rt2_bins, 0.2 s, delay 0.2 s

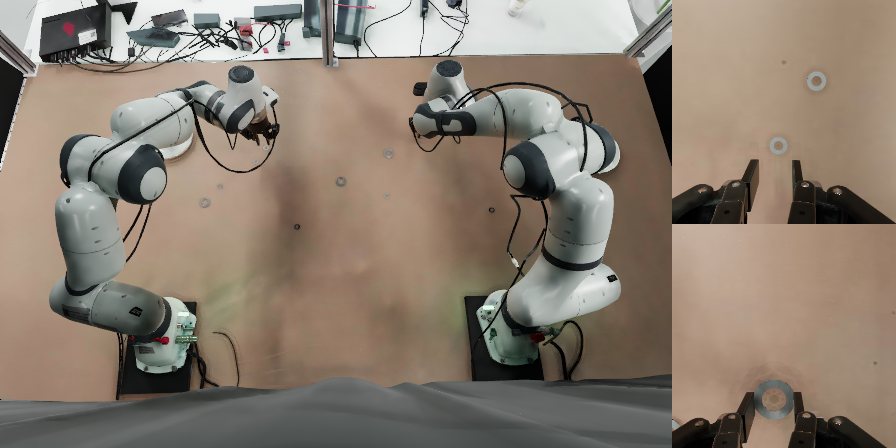R 620 -327 49, 1 -2 -100, -2 -100 2, 36. L 600 243 60, 0 0 -100, 2 -100 0, 31. Camera -143 -3 1309, 33 0 -95, -2 -100 -1

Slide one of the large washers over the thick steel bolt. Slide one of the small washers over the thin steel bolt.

0 128 128 128 128 128 128 255 128 128 122 128 128 128 165
